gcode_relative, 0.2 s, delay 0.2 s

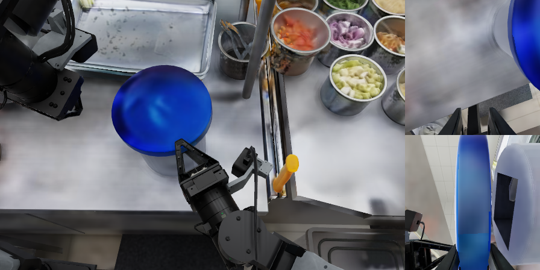R 227 14 195, 82 57 -3, -1 -4 -100, 24. L 266 201 239, 18 -6 -98, -30 -96 0, 22. Camera 44 -37 667, 41 4 -91, 11 -99 0

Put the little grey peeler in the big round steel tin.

T1 G91 G1 X0.3 Y0.2 Z-6.5 A-0.2 B0.0 C0.4 S13.0
T2 G91 G1 X0.0 Y0.0 Z0.0 A0.0 B0.0 C0.0 S21.8
